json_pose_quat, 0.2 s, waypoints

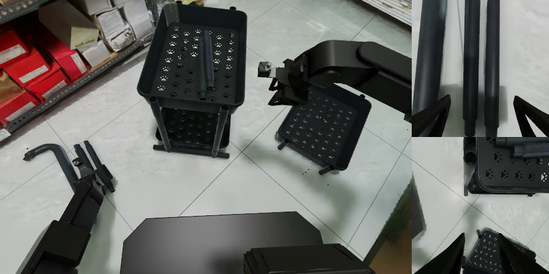R 467 -137 498, 23 28 -93, 97 -17 19, 42. L 381 498 72, 43 29 -85, 56 -83 0, 80. Camera 131 85 951, 43 -6 -90, -6 -100 4
{"right": {"position": [0.467, -0.137, 0.498], "rotation": [0.033, -0.741, -0.645, -0.183], "gripper": 0.042}, "left": {"position": [0.381, 0.498, 0.072], "rotation": [0.078, -0.919, -0.285, -0.260], "gripper": 0.080}}

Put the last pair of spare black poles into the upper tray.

{"right": {"position": [0.468, -0.137, 0.498], "rotation": [0.033, -0.740, -0.646, -0.183]}, "left": {"position": [0.398, 0.512, 0.043], "rotation": [0.078, -0.919, -0.286, -0.261]}}
